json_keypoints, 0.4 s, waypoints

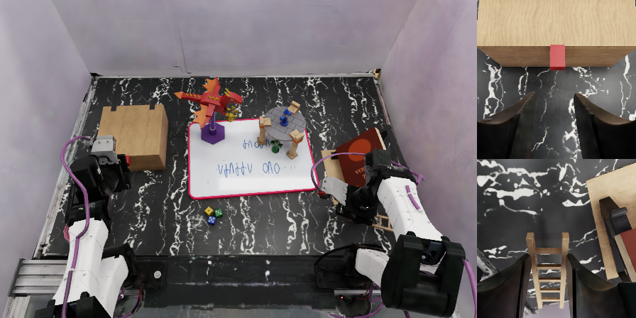R 161 -336 60, 10 16 -98, 96 -27 5, 37. L 267 348 121, 86 5 -50, 6 -100 0, 41. Camera -168 12 930, 51 -1 -86, 0 -100 1
{"right": {"points": [149.6, -354.8, 177.5, 134.0, -328.2, 58.1, 188.8, -343.6, 61.1]}, "left": {"points": [163.6, 341.5, 181.5, 269.2, 317.3, 121.5, 265.4, 378.5, 121.3]}}

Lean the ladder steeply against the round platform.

{"right": {"points": [154.1, -324.0, 227.9, 187.3, -287.3, 118.1, 204.1, -297.5, 121.6]}, "left": {"points": [163.6, 341.5, 181.4, 269.3, 316.8, 121.5, 265.4, 379.0, 121.4]}}
